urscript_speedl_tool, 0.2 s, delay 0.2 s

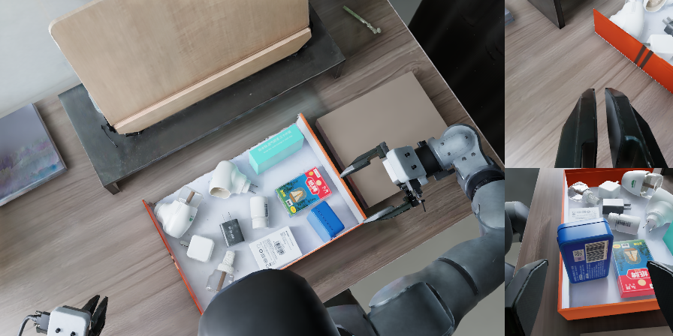R 168 874 176, -85 36 -39, -40 7 92, 75. L -227 861 10, 22 58 79, 97 -2 -26, 7. Camera 975, 0 97 25, 100 0 0

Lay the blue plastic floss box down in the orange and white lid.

speedl(in_tool([0.006, -0.001, 0.019, 0.11, 0.04, -0.09]), a=5) # right
rq_move(20) # right
speedl(in_tool([0.000, 0.000, 0.000, 0.00, 0.00, 0.00]), a=5) # left
rq_move(235) # left
